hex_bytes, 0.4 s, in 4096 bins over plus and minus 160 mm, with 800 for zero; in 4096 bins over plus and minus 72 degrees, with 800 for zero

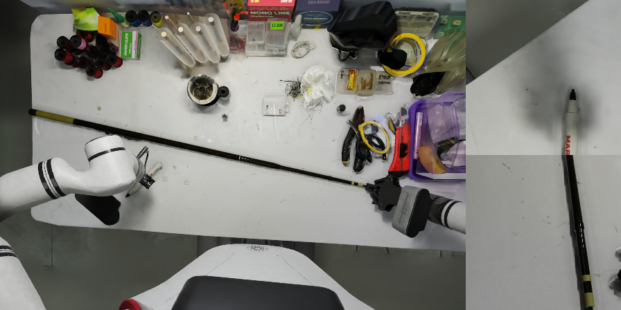R 293 843 -137, -45 89 10, 22 0 98, 5. L -297 786 -102, -20 96 -19, -75 -2 67, 29. Camera 857, -8 99 -6, 100 8 0

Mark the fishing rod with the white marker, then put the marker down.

800800800800800800FFF8408308757F780685284A
